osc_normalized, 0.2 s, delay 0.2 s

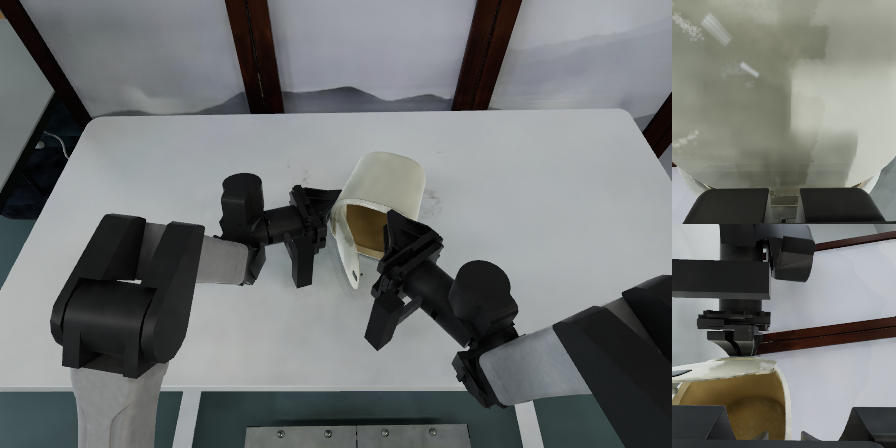R 441 -44 130, 75 66 -1, 11 -11 99, 28. L 555 42 64, 37 -91 -15, -13 11 -99, 0. Camera 61 23 644, 59 3 -80, 1 -100 -2

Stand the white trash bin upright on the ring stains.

[0.076, 0.034, 0.019, 0.002, -0.005, 0.000, 0.24, 0.000, 0.000, 0.000, 0.000, 0.000, 0.000, 1.00]
